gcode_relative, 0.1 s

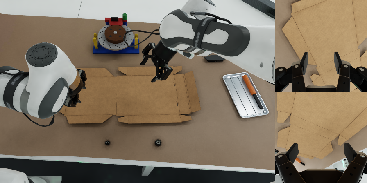R 455 -38 164, -17 42 -89, -86 -51 -8, 87. L 352 221 142, 22 -1 -98, 94 -25 22, 55. Camera -9 7 837, 49 -1 -87, 4 -100 4

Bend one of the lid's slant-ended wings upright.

T1 G91 G1 X-1.8 Y9.6 Z-5.2 A0.4 B0.4 C-1.3 S87.0
T2 G91 G1 X-5.5 Y-4.5 Z-4.3 A0.0 B-0.3 C1.8 S55.4
